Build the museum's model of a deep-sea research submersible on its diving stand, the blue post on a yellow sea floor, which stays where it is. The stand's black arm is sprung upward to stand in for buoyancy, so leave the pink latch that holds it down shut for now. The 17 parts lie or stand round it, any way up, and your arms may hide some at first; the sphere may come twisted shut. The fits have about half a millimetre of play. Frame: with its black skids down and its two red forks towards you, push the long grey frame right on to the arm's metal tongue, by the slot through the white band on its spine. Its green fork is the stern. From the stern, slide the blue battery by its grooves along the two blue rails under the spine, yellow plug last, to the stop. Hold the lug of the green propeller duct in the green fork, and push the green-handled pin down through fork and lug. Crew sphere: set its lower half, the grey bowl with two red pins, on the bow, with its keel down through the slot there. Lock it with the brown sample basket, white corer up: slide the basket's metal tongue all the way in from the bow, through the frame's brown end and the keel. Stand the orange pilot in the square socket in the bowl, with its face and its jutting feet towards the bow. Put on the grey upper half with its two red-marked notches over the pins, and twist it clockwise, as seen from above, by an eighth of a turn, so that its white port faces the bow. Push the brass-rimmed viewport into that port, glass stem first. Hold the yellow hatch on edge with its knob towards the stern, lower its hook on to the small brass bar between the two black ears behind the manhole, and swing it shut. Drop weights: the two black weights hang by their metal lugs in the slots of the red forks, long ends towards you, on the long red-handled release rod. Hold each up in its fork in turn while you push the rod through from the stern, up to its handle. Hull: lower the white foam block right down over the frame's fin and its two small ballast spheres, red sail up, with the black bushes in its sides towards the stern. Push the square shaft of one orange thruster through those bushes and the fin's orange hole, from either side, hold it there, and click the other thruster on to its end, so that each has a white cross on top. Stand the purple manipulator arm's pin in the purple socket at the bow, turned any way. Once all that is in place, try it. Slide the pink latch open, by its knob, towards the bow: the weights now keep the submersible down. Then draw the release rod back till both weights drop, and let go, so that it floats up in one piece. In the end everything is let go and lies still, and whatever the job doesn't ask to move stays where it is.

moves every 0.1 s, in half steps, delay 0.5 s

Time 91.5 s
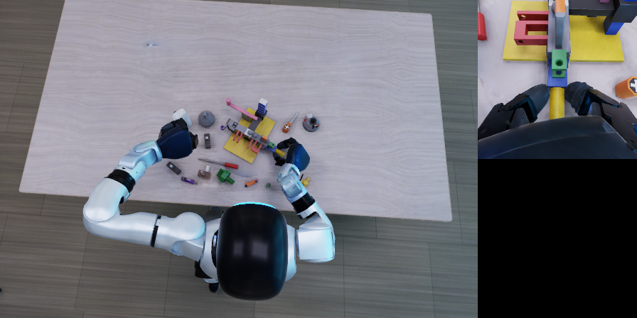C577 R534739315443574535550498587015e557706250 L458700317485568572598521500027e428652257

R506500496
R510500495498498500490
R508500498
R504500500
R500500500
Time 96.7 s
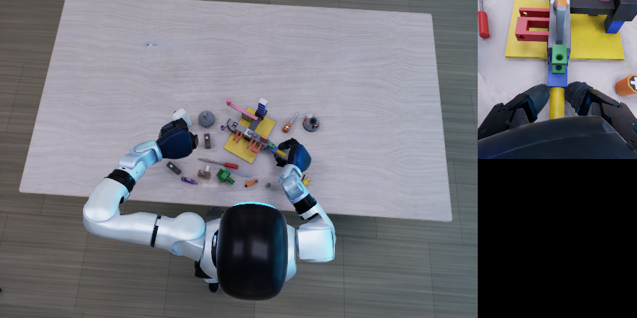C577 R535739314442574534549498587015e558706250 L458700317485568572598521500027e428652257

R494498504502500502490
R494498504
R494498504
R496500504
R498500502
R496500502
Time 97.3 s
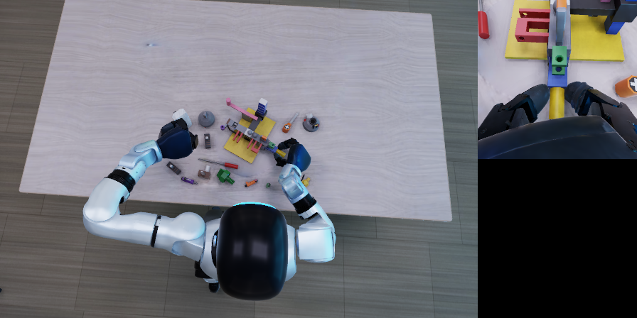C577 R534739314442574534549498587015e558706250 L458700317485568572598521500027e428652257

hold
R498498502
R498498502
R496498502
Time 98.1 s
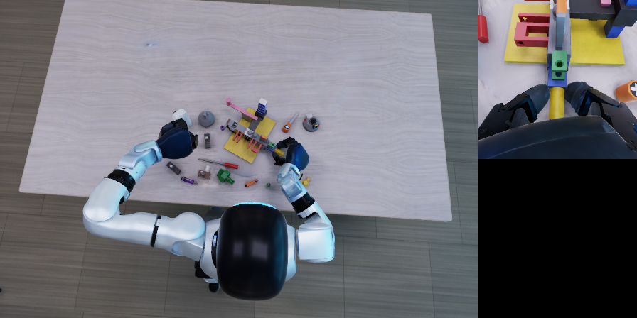C577 R533739315442574534549498587015e557707251 L458700317485568572598521500027e428652257

R494500506
R494500504
R494498504
R494498506
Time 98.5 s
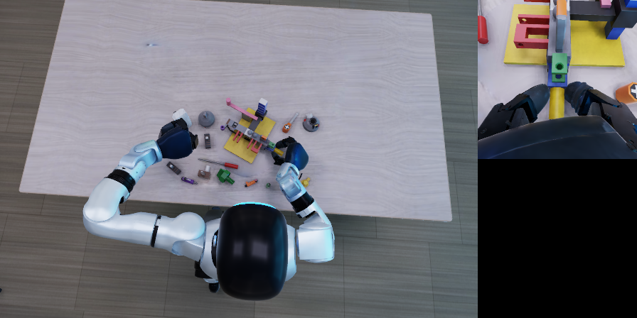C577 R532739315442574534548498587015e556707251 L458700317485568572598521500027e428652257

R492498506
R492500506
R492498506
R492498506
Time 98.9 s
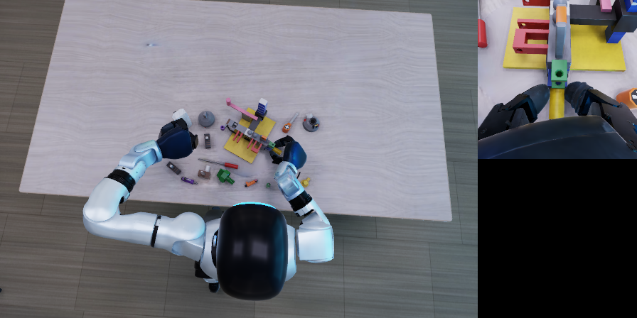C577 R531739316442574534549498587015e555707252 L458700317485568572598521500027e428652257

R492498506
R494498504
R496498504
R496498504
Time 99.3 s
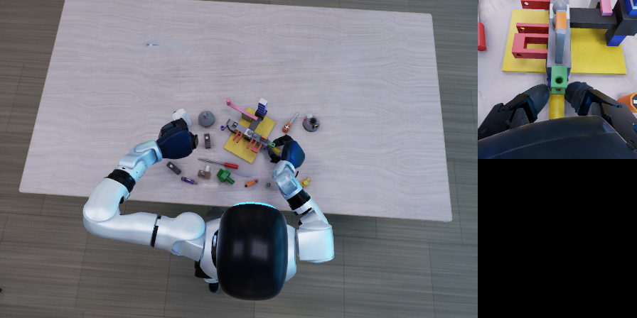C577 R530739317442574534549498587015e554707253 L458700317485568572598521500027e428652257

R496498504
R496498504
R496498504
R496498504
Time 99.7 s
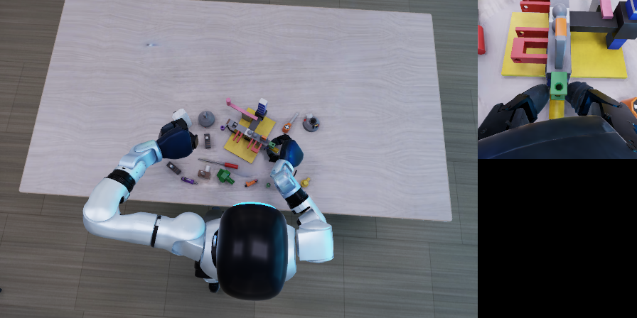C577 R529739318442574534549498587015e553707254 L458700317485568572598521500027e428652257

R496498502
R496498502
R496498504
R496498502
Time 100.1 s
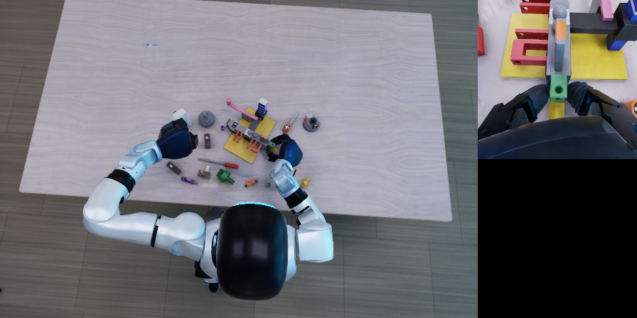C577 R528739318442574534549498587015e553707254 L458700317485568572598521500027e428652257

R500500500
hold
hold
hold
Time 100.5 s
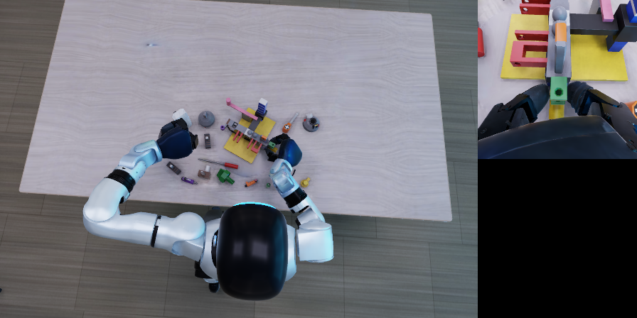C577 R528739318442574534549498587015e552707255 L458700317485568572598521500027e428652257

R500500500500500500517
R498500500500500500517
R500500500500500500514
R502502498498500500509
R502502498498500498507
R502502498498500498506
R502502498498502498505
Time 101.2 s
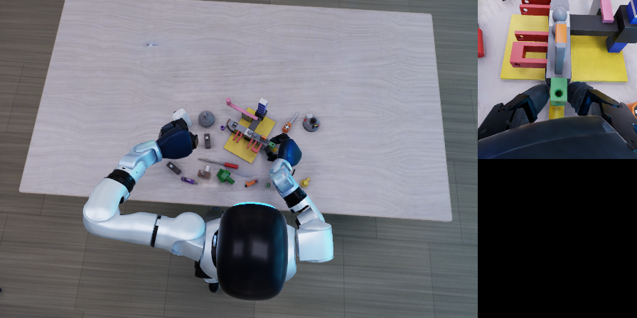C577 R527739319442574534549498587018e552707255 L458700317485568572598521500027e428652257

R502502498498502500505
R504502500498502498505
R504502500498502498505
R506502500498502498505
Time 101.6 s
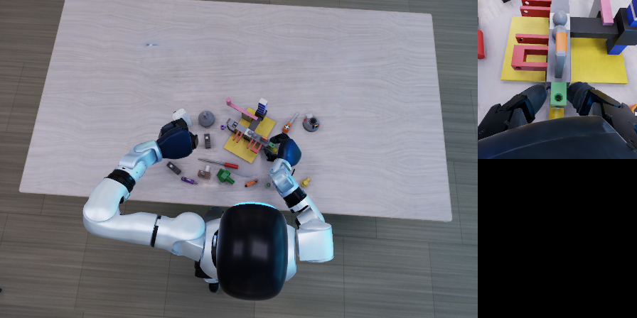C577 R527739318442574534548497588022e552707255 L458700317485568572598521500027e428652257

R506504498498502498505
R506504498498500498505
R506504500
R504502498
R502502498
R502502498
R504504498
R504504498
R502504498
R502504498
R502502498
R504504498
R504504498
R504504498
R502504498
R504504498
R504504498
R502502498
R502502498
R504504498
R504504498
R502502498
R514490491
R525476485
R537452478500494502500
R541436474502488506500
R532424470505474512505
R518420471505464516505
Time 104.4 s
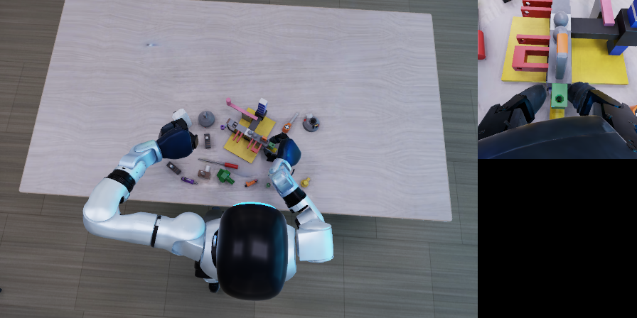C577 R527738318442574534548498588022e554707254 L458700317485568572598521500027e428652257

R510428471505460514506
R499434474505458514506
R487448475505456514507
R485458477505456512506
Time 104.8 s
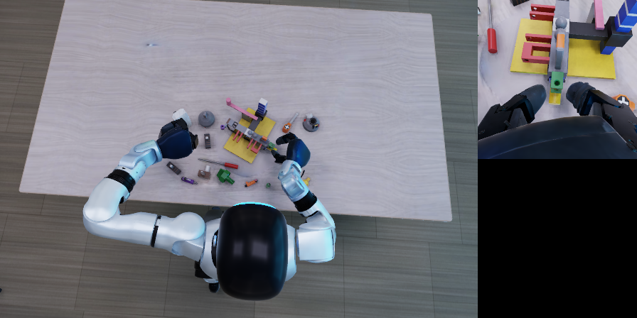C577 R533728315438572531541496591022e562704252 L458700317485568572598521500027e428652257

R475470479505456510507
R471478482504456506506
R469488482502458504507
R467494482502456502506
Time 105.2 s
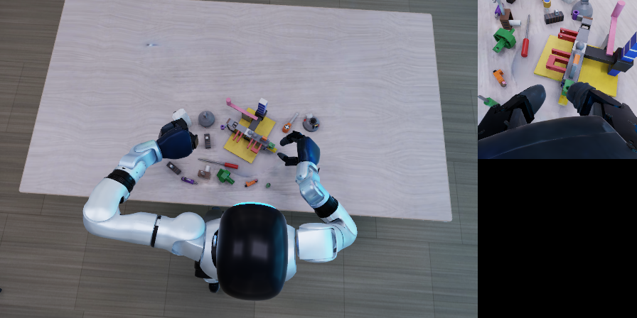C577 R534717310427566516517495598024e572698250 L458700317485568572598521500027e428652257

R463498482502456500507
R463502482502456496506
R459510484502458494507
R457518484500458492507
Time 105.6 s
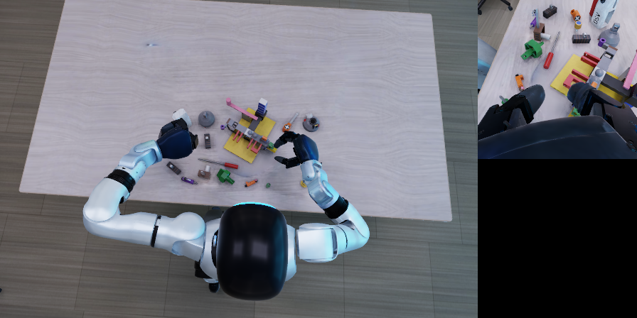C577 R528713306422562496489493599026e577694250 L458700317485568572598521500027e428652257

R449528485500458492506
R443536485497458490505
R439544485497462490505
R439548489497464488505
